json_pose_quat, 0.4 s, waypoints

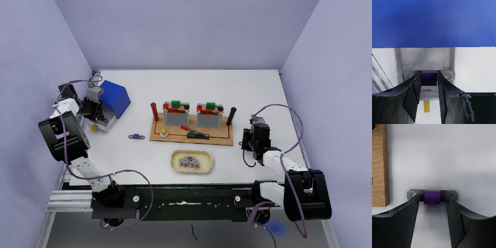R 265 -305 22, 70 -5 -71, -7 -100 0, 40. L 395 435 70, 54 -28 -79, -41 -91 4, 24. Camera -167 9 942, 50 -1 -86, 0 -100 0
{"right": {"position": [0.265, -0.305, 0.022], "rotation": [0.015, 0.925, -0.032, 0.379], "gripper": 0.040}, "left": {"position": [0.395, 0.435, 0.070], "rotation": [0.088, 0.927, -0.192, 0.311], "gripper": 0.024}}

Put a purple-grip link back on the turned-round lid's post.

{"left": {"position": [0.402, 0.438, 0.095], "rotation": [0.076, 0.917, -0.197, 0.339], "gripper": 0.013}}
